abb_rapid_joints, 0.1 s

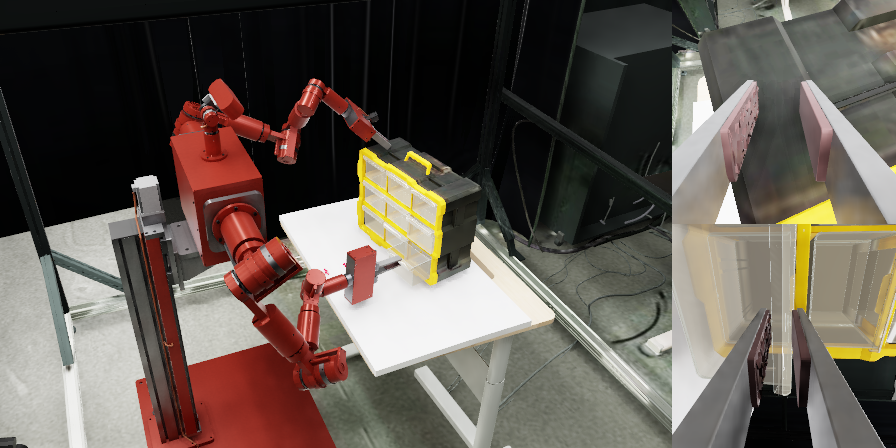R joints 120 -78 -150 -102 -42 56 -21, 477 -125 98, 98 19 -5, 5 1 100, 12. L joints -153 -96 138 -103 -14 113 -48, 572 176 328, 71 -12 -69, -16 -99 1, 24. Camera -252 -1455 1263, 31 77 -56, 93 -37 0
T_ROB_R: MoveAbsJ [120.1,-78.2,-149.7,-101.9,-42.4,56.2,-21.2], vmax, fine, tool0;
T_ROB_R: g_MoveTo 12.0;
T_ROB_L: MoveAbsJ [-152.5,-96.1,138.2,-102.8,-14.2,112.7,-48.4], vmax, fine, tool0;
T_ROB_L: g_MoveTo 24.1;

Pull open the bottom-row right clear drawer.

T_ROB_R: MoveAbsJ [114.9,-78.1,-147.2,-104.2,-45.3,54.2,-23.3], vmax, fine, tool0;
T_ROB_R: g_MoveTo 25.8;
T_ROB_L: MoveAbsJ [-154.1,-96.9,137.0,-100.2,-16.1,113.4,-48.1], vmax, fine, tool0;
T_ROB_L: g_MoveTo 23.5;
